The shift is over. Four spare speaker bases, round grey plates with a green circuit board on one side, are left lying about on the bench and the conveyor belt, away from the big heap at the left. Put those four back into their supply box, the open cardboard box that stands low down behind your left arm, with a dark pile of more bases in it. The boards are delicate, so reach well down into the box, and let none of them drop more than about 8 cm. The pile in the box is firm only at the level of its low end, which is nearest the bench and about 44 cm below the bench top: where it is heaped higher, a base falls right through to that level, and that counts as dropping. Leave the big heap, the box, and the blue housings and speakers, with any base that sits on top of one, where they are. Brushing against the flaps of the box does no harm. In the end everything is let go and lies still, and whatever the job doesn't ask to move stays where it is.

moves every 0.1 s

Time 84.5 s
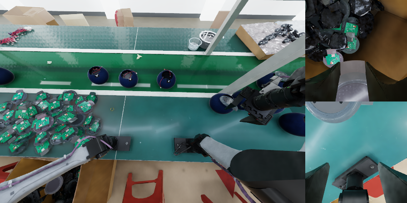C567 R599600277512598514570502429076 L338679173461590479437491577039

L514631506504496492490
L510624502502496494490
L510611502501496496490
L512602504501496496490
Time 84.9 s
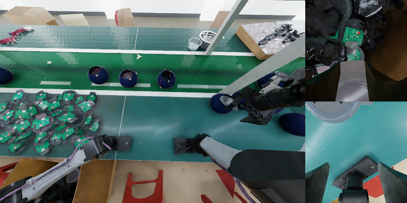C567 R599600277512598514570502429076 L337715172463591480436491577039

L514587506501496495490
L515575506501496495490
L517559508501496495490
L518548509501496495490
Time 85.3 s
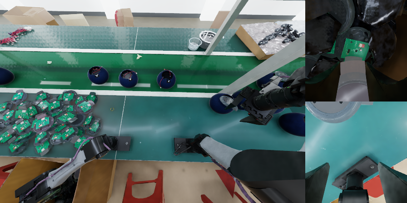C567 R599600277512598514570502429076 L335732171462590479436491576039

L520536510501497495490
L521530511501497495490
L522526512501497495490
L522526512501497495490
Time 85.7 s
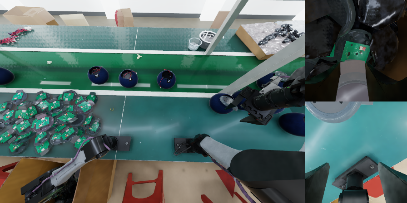C567 R599600277512598514570502429076 L335733170462590479436491576039

L522527512502497494490
L523527513502497494490
L521524512502498495490
L515516509501498496490
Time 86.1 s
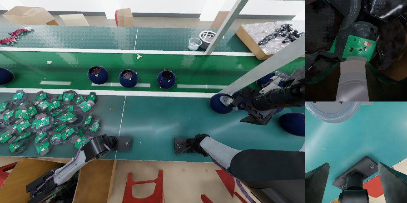C567 R599600277512598514570502429076 L339739173466592479434492575039

L508507505
L502502502
hold
hold
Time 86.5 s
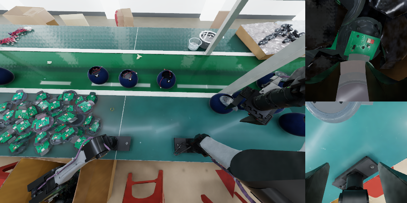C567 R599600277512598514570502429076 L341740173467592478433493574039

hold
L500500501500501500538
L500499500500501500538
L501489501500501500533
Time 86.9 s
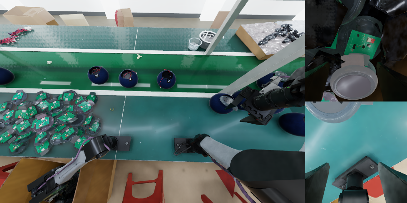C567 R599600277512598514570502429076 L341740173467592478433493574074

L500478501
L497452498
L483422488497501504500
L476397482496501506500
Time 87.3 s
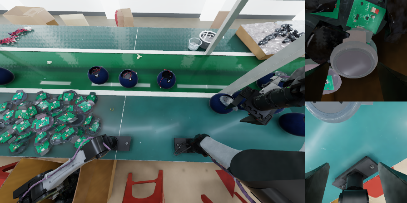C567 R599600277512598514570502429076 L349732179474595483432494573076

L474385481495501508500
L479384485495501507500
L486389491496501506500
L493394496498501504500
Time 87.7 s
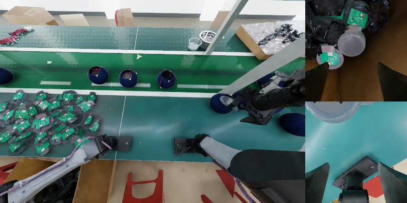C567 R599600277512598514570502429076 L346698176470593480432494573076

L495396498498501503500
L494395497498501504500
L493393496497501505500
L494396496497501505500
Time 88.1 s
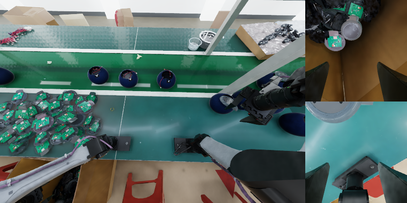C567 R599600277512598514570502429076 L347668177471594481432494573076

L495400498497501505500
L495414498497501505500
L491423495496501506500
L489437493496501506500
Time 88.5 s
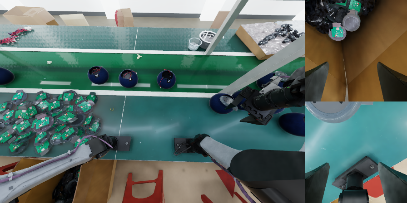C567 R599600277512598514570502429076 L348646178472594482432494573076

L490448494496501506500
L491462494496501506500
L492471495497501505500
L492475495497501505500
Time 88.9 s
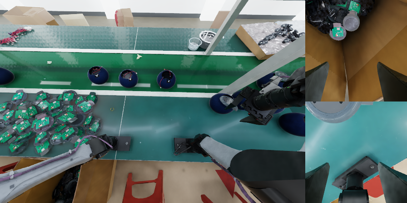C567 R599600277512598514570502429076 L348641178471594481432494573076

L492475495497501505500
L491475495497501505500
L491475495497501505500
L492478496497501505500
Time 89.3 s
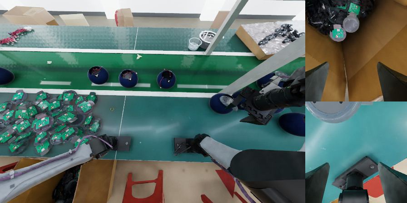C567 R599600277512598514570502429076 L347637177469593480432494573076

L495485497498501503500
L498494499
hold
L501503501
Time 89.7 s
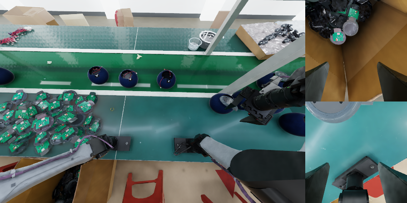C567 R599600277512598514570502429076 L345634176467592478433493574076

L501503501
L501503501
L501503500
L501503500
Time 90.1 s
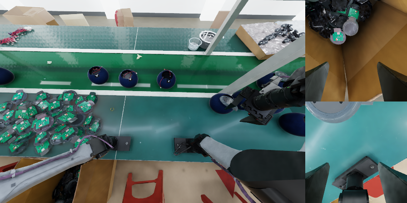C567 R599600277512598514570502429076 L345634176467592478433493574076

L501503501
L501503501
L501503500
L501503500
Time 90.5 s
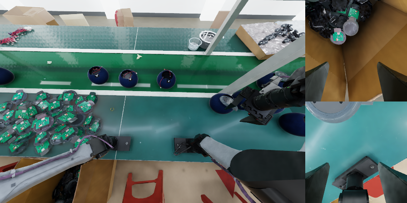C567 R599600277512598514570502429076 L346634176467592478433493574076

L501503501
L500502501
L501502501
L501502500
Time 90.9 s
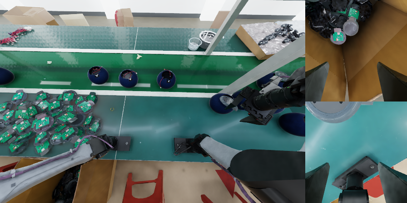C567 R599600277512598514570502429076 L346634176467592478433493574076

L501502500
L500502501
L500502501
L501502500
L501502500
L500502501
done
